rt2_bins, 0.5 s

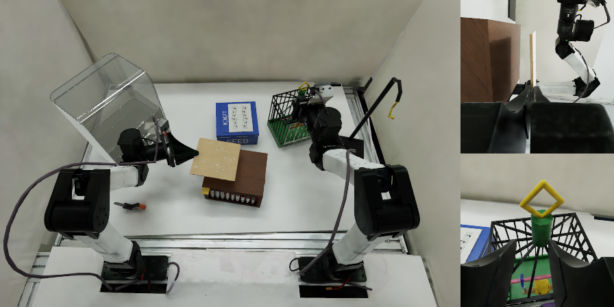R 512 -228 217, 98 18 -1, 18 -98 -2, 38. L 327 127 178, 34 -94 -9, 7 -8 99, 2. Camera -80 2 882, 50 1 -87, 1 -100 -1

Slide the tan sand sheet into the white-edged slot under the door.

0 128 129 128 127 127 129 255 128 128 128 128 128 128 255
